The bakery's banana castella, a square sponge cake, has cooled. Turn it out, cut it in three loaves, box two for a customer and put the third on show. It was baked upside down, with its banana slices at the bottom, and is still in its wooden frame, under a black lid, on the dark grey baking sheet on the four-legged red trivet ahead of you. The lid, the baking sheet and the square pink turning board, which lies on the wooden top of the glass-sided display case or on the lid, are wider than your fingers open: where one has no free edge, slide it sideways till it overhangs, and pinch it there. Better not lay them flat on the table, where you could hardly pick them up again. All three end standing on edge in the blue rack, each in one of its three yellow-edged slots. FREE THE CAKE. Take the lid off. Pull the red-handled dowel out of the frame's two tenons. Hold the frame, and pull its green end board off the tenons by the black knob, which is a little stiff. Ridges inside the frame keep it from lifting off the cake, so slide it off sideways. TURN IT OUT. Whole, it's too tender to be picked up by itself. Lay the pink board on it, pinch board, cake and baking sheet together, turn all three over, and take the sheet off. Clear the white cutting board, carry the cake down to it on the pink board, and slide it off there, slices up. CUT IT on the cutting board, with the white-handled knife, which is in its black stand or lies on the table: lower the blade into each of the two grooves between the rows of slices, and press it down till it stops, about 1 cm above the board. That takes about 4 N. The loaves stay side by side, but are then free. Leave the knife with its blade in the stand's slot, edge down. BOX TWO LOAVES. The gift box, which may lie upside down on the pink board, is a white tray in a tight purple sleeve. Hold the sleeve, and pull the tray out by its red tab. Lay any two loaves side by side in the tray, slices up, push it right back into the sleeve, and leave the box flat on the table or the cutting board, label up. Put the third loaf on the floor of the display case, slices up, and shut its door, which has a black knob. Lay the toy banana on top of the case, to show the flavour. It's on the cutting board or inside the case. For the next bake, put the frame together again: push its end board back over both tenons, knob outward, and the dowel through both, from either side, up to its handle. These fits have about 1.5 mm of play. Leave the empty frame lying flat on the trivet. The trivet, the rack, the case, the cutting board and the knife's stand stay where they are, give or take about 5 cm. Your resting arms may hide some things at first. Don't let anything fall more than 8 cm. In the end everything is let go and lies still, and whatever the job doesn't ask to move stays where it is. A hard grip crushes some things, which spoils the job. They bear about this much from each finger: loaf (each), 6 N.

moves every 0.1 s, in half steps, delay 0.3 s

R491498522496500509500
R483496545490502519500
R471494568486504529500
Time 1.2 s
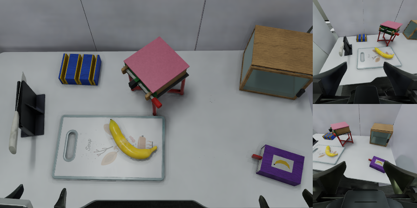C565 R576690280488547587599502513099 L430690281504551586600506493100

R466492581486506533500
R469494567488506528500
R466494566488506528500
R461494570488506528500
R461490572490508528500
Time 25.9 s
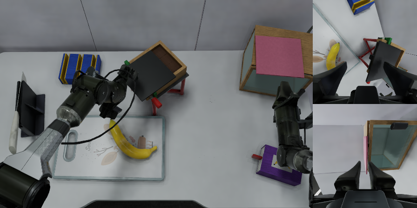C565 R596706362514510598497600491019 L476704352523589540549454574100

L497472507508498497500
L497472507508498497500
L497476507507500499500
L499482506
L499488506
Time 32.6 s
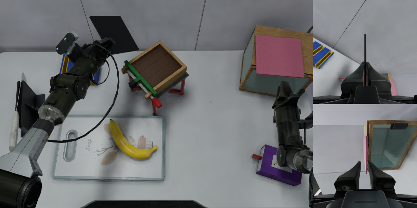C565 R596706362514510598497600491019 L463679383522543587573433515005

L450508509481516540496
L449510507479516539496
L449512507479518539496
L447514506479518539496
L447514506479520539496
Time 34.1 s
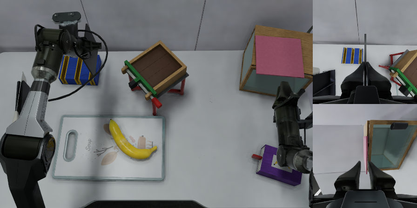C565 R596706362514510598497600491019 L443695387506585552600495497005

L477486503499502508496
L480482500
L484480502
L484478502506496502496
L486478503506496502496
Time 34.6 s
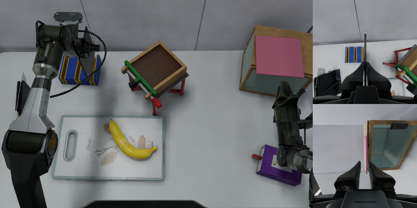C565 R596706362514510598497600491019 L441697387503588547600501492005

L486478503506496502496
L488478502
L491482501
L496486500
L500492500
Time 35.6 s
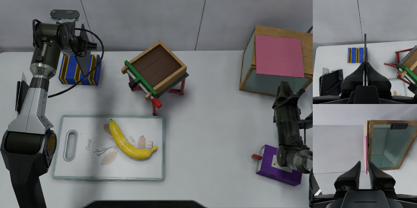C565 R596706362514510598497600491019 L439695388501587549600503493005

L499544517
L500560526497500497496
L500572530
L501568524
L503554519499500497496
L503546512
L503544508
L504550506
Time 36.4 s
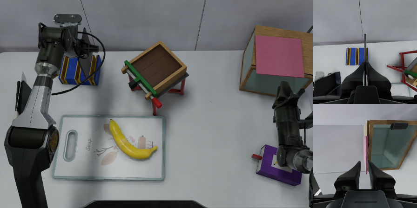C565 R596706362514510598497600491019 L438704391501588547600503494005

L502550505
L502540505
L503538503
L502544501
L502548501
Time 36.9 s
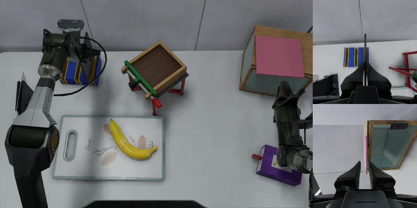C565 R596706362514510598497600491019 L438710392501587548600503493005

L504554502
L504558502494500498496
L504564502493500497496
L503566499492500499496
L503564497490500498496
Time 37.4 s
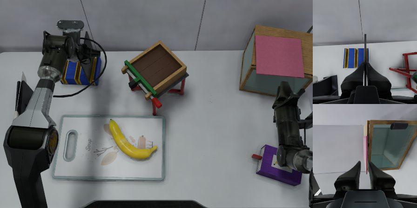C565 R596706362514510598497600491019 L438710392501586551600503493005

L502564494490500498496
L502564494487500499496
L502564494487500499496
L502564494487500499496
L502564494487500499496
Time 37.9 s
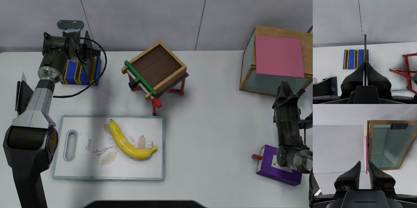C565 R596706362514510598497600491019 L438710393501585552600502493005

L502564494487500499496
L502564494487500499496
L502542494487500499496
L503518493487500499496
L503506493487500499496
L505494489488500497496
L508490491492500499496
L511490494
L510498498
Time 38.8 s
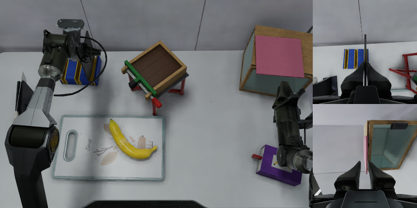C565 R596706362514510598497600491019 L438710393501587550600502493005

L506504501
L506516501
L506524501
L508534501
L507536503
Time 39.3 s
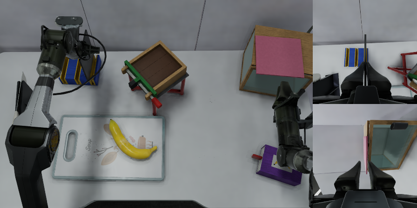C565 R596706362514510598497600491019 L438707392501588548600502494005

L507540505
L507542505
L506540502
L504538502
L504534502
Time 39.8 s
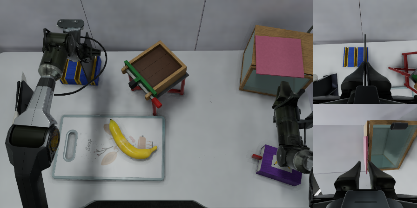C565 R596706362514510598497600491019 L439710392501588548600502494005

L505532504
L505532504
L505534504
L504530502
L504524502
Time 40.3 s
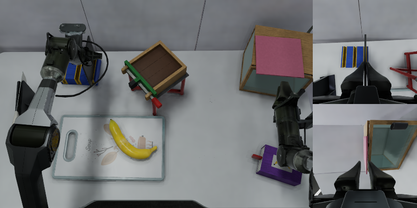C565 R596706362514510598497600491019 L439715392501588547600502494005

L504518502
L504516502
L504516502
L504514502
L504512502
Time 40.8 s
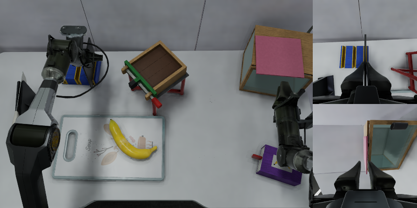C565 R596706362514510598497600491019 L439717392501588547600502494005

L504508502
L502504501
hold
hold
hold
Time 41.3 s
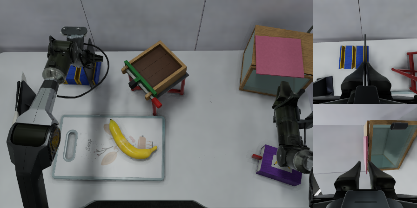C565 R596706362514510598497600491019 L439718392501588547600502494005

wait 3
R479492504497496492500 L503502499500500500519
R457484508494490482500 L503502499500500500519
R436476512490484472500 L503502499500500500513
R428470515491482466500
R451476514495488476500
R449476517496488474500 L497476486
R441474521493486471500 L498450475
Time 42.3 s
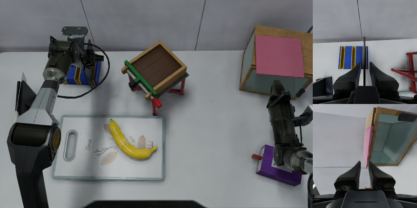C565 R588704363508513599508599487019 L439718392502588548600501494022

R451476518496488474500 L499450478
R446476520495486472508 L503444473499498497500
R439478526494484469508 L507446468497496497500
R451480523495488476505 L507458473
R446480525496486474496 L527462462496492490500
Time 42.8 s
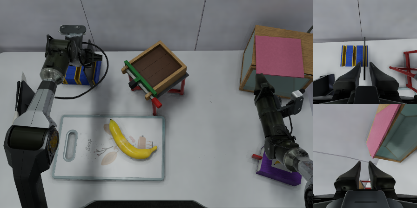C565 R577700365500516599527595484019 L439714390502588548600501494022

R438480528495484470500 L544468452494486482500
R435480531494482467504 L560470441492482477510
R437486530494484467500 L568470438491480475510
R445494527493486471500 L567472439491480475505
R449500524492486473496 L565474439489478474500
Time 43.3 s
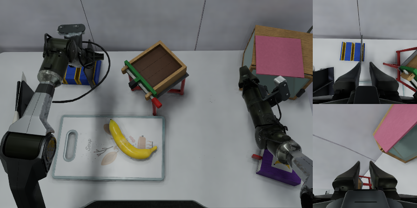C565 R564696370492521597549586485024 L444706384504588547600496500025

R451498523494484473500 L568476438489478474500
R449498522494484473500 L568476438489478474500
R449498522494482473500 L570480438488478471500
R451498523494482473500 L570480438488478471500
R452498521495482476500 L569482440488478473500
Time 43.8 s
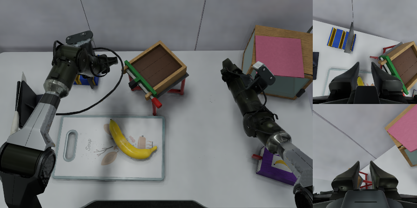C565 R552694374485528595567573489025 L458702372512589543597480515032

R454496522495482476500 L571484441489478474500
R455496520495480476500 L571488441489480474500
R455496520495480476500 L572490444490480472500
R455498520495480476500 L573492446488480471500
R455498518496478474500 L573494446488480473500
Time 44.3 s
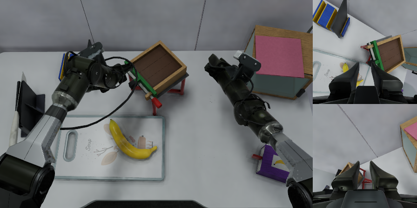C565 R543693378478534591580560497025 L472699360520590539589466532032

R456498516495478476500 L572496448488482473500
R454496517495476472500 L571500450487482475500
R449496517495472470500 L568502453489482476500
R462498512498478475500 L547500466493488482500
R464500509498476475500 L525496482496492490500
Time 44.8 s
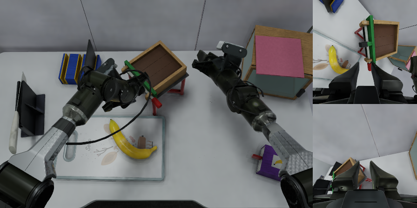C565 R534692382471541586589546508025 L487700348530589534577456547032

R459500509497472472500 L509492495498498495500
R456500507497468471500 L503490499
R456502505497466471500 L503490499
R469502502498476480500 L501490498
R473504502497474481500 L500490500
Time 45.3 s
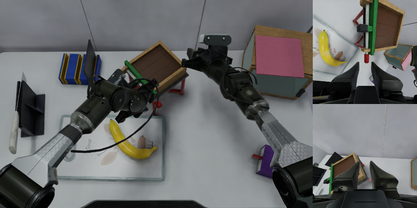C565 R527692384465549580593529522025 L494701343535588533569453554032

R474506500497472481500 L500492500
R478504500498476484500 L498494499
R480506500500476485500 L498496499
R482508501500476485500
R484508502499476487500
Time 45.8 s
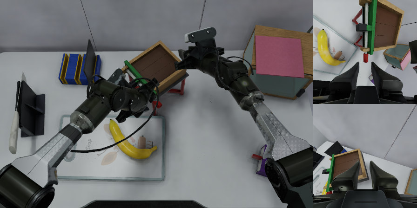C565 R519693384458557571589513543025 L495701343536588532569452554032

R488510502499478487500
R490510502499478487500
R494506504499484493500
R497502503499492497500
hold
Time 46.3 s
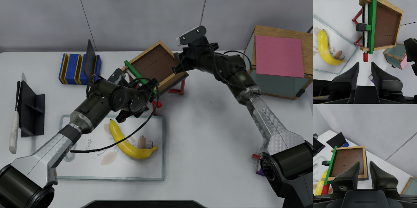C565 R516695383453562563581503558025 L495700343536588532569452554032

R500498504
R500498504
R500498504
R500498504
hold
hold
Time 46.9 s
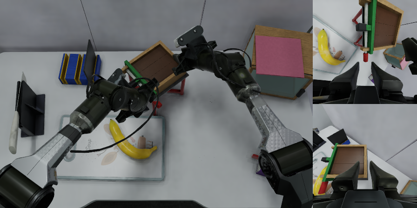C565 R515696383452564560578500563025 L495700343536588532569452554032

hold
hold
R492516509 L510516507503498499500
R484532522 L518532514
R479540528 L523542518503498497500
R477538529 L525552517
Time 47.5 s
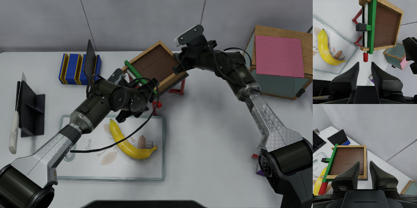C565 R515696384451563560578501562025 L495700343536588532569452554032

R478526526 L525552513
R476516520 L523550512
R477512518 L517536505
R479510519 L511524500
R483504514 L508516497
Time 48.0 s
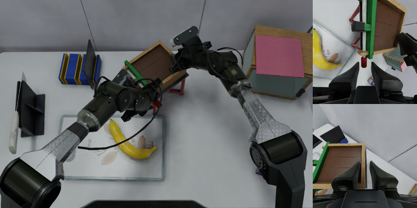C565 R513705388452565559578502562025 L498706347537586535568450554032

R490500509 L508516497
R493502501 L506516496499500502468
R496502500 L506516496499500502468
R496502500 L505512498500500500483
R496502500 L503510499499500502484
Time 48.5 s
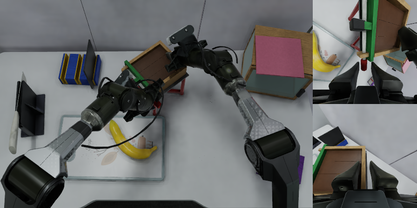C565 R510706391451564559578502562025 L499708347537586535567450554025

R496502500 L501510498499500502484
L499508497499500502484
R500502500500502500474 L499508497
R501502498500502500474 L499508497
R501502498500500500489 L499508497
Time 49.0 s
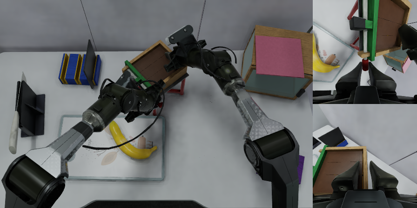C565 R509706391451563560578501562025 L500709347537586535567449554017

R499502497500500500491 L499506497
R497502497498500499491 L499506497
R499502497498500499491 L499506497
R497502497 L499506497
R497502497 L499506497
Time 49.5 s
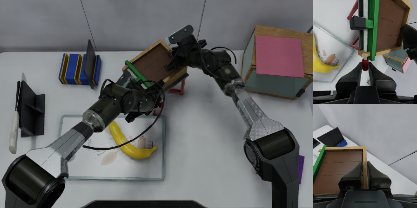C565 R510706392452563561579501562010 L500709347537586536567449554017

R497502497 L509506484
L520506474
L533506458
L547508442
L560508425494504499490
L565506419494504499490
L546502439
L544500436
L549498430
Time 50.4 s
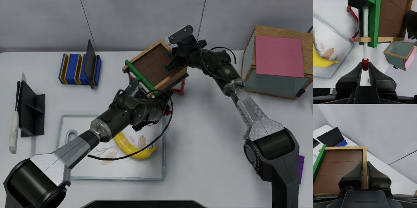C565 R510706391452563561579500561010 L506710340536586536567449554017

L544498436
L543494440
L541490446499498497490
L531488459
L531488459
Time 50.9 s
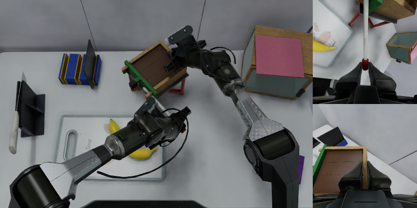C565 R510706391452564560579501562010 L517712327536587534569451553017

L531490457500500500490
L527498457501512509490
L521506461500520515490
L511514474500528520490
L504522480501534522490
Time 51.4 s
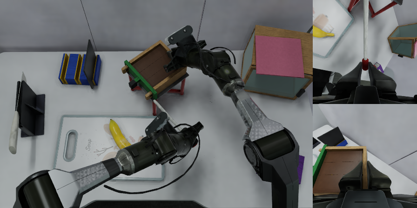C565 R510706391452564560579501562010 L524712316536587533570451553017

L497530486501538524490
L493534491498540525490
L491536496496540524490
L486536503496540524490
L482536507496540524490
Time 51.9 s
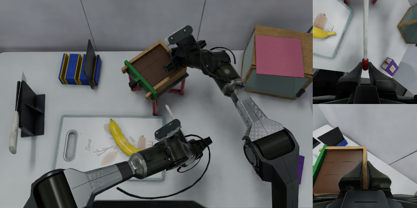C565 R510706391452564560579501562010 L526720310528593525586465536017

L480536511494540524490
L477536512495540522490
L476536511493540521490
L475534513493538521490
L475532513493538521490
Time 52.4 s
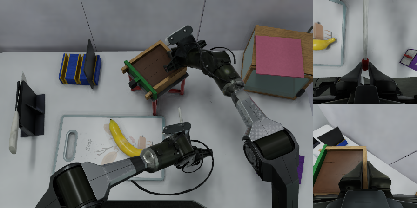C565 R510706391452564560579501562010 L523730309517598515598482511017

L477526512493532517490
L482524512495526513490
L490526513497514507490
L497530512499506502490
L499526513
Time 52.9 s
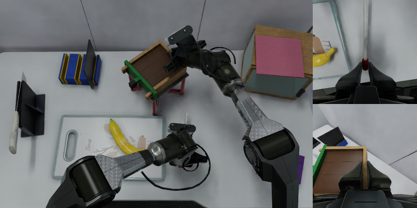C565 R510706391452564560579501562010 L518742310503600506598498482017

L501522513
L501512513
L503510514
L501510513502498496518
L501508513502498496518
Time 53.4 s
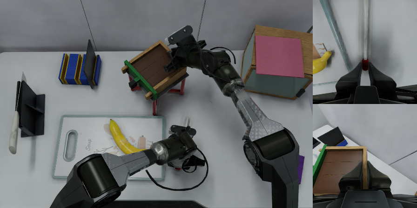C565 R510706391452564560579501562010 L517747310499600503597501477017

L502508512501498498514
L500494511
L500492511
L501492509
L502492505
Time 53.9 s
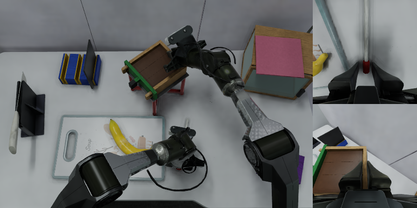C565 R510706391452564560579501562010 L517750310500600503597501477033

L503494503
L503494499
L500474500
L497452503501502498500
L485432515502508494505
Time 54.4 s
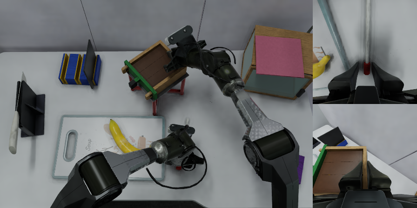C565 R510706391452564560579501562010 L517750312501600504598500478034

L473424528505512493505
L463426536506516492500
L452434541505518493500
L449442537505518493500
L448446535507518494500
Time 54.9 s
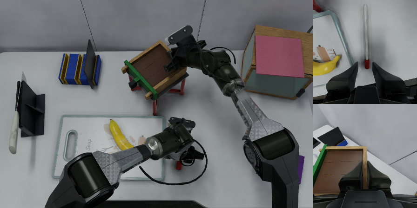C565 R510706391452564560579501562010 L516741314504600506596498474038

L448446536508518492500
L448444536508520491500
L465462522505514493500
L462464523507514494500
L456462527508514492500
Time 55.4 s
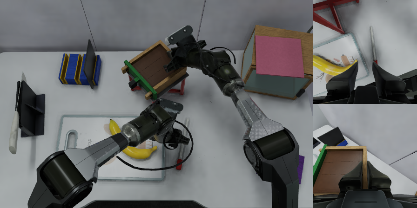C565 R510706391452563560579501562010 L506726326513599512592493461038

L449452533511518489500
L463464526509514493500
L466462529512514492500
L463460532515516489500
L455450540519518486500
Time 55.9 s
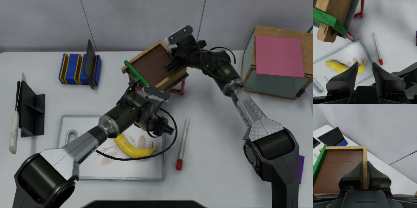C565 R510706391452563560579501562010 L497717333520597516586491450038

L466464529515512491500
L467464532517514492500
L464460535517516490500
L457454540522518490500
L454454548524518489500
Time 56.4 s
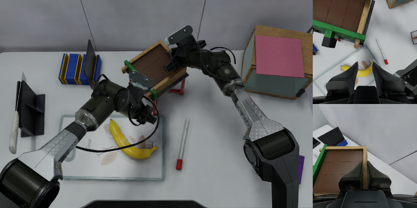C565 R510706391452563560579501562010 L489709340527593523580491441038

L460458548526518489500
L467464542524516490500
L476472540521514492500
L484478537518512493500
L490482533516510494500
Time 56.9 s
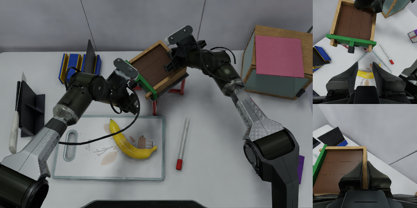C565 R510706391452563560579501562010 L480702349537588531572495430038

L496488524511506494500
L500498522509506495500
L502504520506504496500
L501506522506504496500
L501506522506504496500
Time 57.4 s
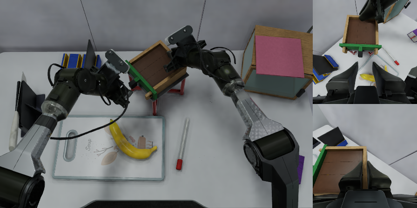C565 R510706391452563560579501562010 L477698355543583537565500424038

L501506522506504496500
L502504520506502496500
L503502514
L502500510
L501498507
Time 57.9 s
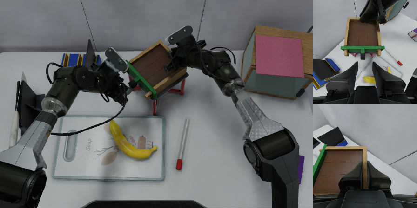C565 R510706391452563560579501562010 L477700358545581537562502422038

L502500505
L502500505
L503500503
hold
hold
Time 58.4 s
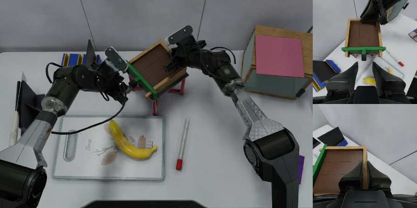C565 R510706391452563560579501562010 L477700359546580538562502421038

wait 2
L507516509
L514530519
L518538523
L519538521
L523532516
